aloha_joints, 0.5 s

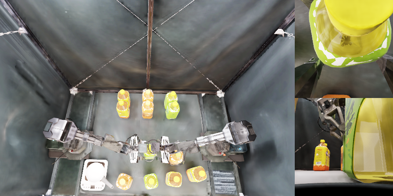R joints 10 -2 36 -14 24 24, -48 -58 119, 2 53 -84, 100 -5 -1, 68. L joints -9 3 31 26 18 -33, -49 16 121, 2 -64 -77, 100 1 2, 69. Camera -214 13 1251, 43 -1 -90, 1 -100 2
[-0.162, 0.058, 0.540, 0.455, 0.320, -0.568, 1.00, 0.175, -0.039, 0.622, -0.247, 0.418, 0.415, 1.00]

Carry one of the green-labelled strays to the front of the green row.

[-0.152, 0.045, 0.518, 0.434, 0.319, -0.549, 0.76, 0.167, -0.045, 0.599, -0.231, 0.419, 0.377, 0.77]
